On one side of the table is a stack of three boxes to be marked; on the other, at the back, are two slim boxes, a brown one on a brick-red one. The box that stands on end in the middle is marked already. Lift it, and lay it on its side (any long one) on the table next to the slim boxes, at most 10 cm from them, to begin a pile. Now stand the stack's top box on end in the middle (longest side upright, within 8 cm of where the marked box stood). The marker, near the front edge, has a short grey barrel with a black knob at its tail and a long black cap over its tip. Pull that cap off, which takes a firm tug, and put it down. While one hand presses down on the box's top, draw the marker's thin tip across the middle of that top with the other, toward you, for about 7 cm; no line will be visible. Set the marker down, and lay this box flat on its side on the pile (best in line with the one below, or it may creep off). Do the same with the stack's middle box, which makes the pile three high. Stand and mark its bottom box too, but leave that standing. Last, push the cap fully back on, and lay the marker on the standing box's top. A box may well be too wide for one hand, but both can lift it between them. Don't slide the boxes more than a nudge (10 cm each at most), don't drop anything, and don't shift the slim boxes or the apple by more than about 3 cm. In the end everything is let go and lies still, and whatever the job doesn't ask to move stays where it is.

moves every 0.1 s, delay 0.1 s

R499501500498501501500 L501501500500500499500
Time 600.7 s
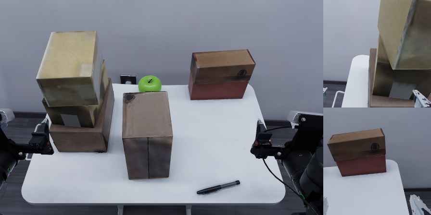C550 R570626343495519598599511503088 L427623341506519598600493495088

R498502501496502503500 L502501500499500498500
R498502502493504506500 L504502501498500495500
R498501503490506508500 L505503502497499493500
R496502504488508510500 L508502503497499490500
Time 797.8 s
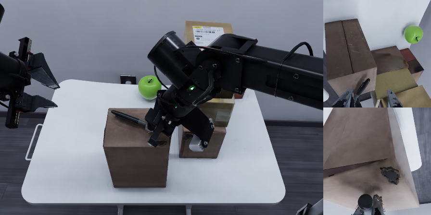C550 R497619334460590516459498409009 L449602340542585532497466594034

R501505502 L512492501503504494500
R501505502 L512492501503505494500
R501507501 L511492501503505494500
R501507501 L511492502502504494500
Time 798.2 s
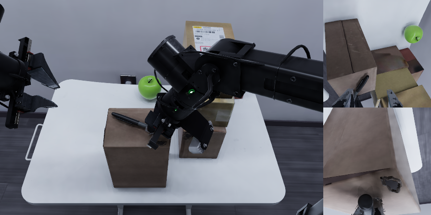C550 R497621334459590516459498409009 L449602340542585532497466594034

R501507501 L512492501502504494500
R502506502 L512492501502505494500
R500500500500500500492 L512492501502505494500
L512492501502504494500
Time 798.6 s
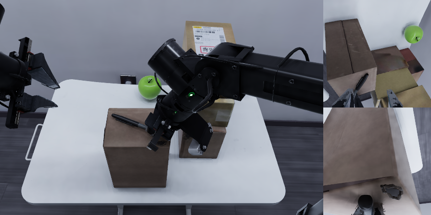C550 R497622334459590517459498409009 L449602341542585532497466594034

L512491501503504494500
R501502500 L512491501503504494500
R501502500 L511492501503504494500
L511492501502504494500
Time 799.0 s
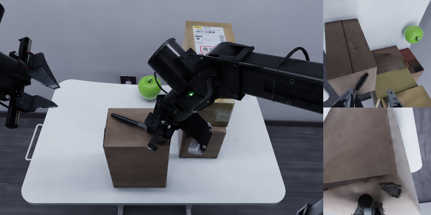C550 R496622334459590516459498409009 L449602340542585532497466594034

L511492501502505494500
L512492501502505494500
L512492501502505494500
L512491501503505494500
L512491501503505494500
R501501500500500500520 L512491501503505494500
R501501500500500500520 L512491501503505494500
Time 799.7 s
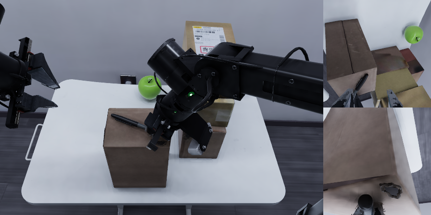C550 R496622334458590516460498409012 L449602341542585532497466594034

R501501500500500500515 L512492501503505494500
R502501502 L510493501502503495500
R502501502 L506495500501502497500
R502501502 L505496500501502497500
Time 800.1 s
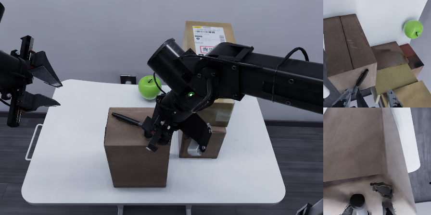C550 R496622334458589515460497408027 L451601341545583532498465594034

R502501502 L505496500501501497500
R502495502 L505497500501502497500
R502490502 L505497500
R501481500502500499500 L505497500
